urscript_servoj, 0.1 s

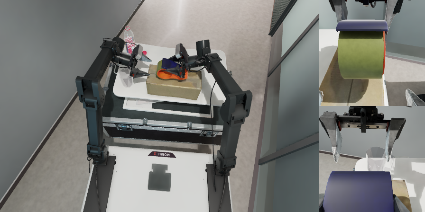R joints 18 116 108 -35 -62 -42, 430 -1 245, 2 95 -32, 100 -2 -1, 61. L joints -6 122 117 -71 69 76, 428 102 220, -1 -94 -35, -100 1 2, 88. Camera -187 5 935, 48 3 -88, 8 -100 1
servoj([0.3112, 2.0326, 1.8835, -0.6087, -1.0898, -0.7276]) # right
rq_move(77) # right
servoj([-0.1054, 2.1246, 2.0357, -1.2421, 1.1977, 1.3265]) # left
rq_move(0) # left

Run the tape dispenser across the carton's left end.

servoj([0.3104, 2.0328, 1.8865, -0.6123, -1.0929, -0.7310]) # right
rq_move(196) # right
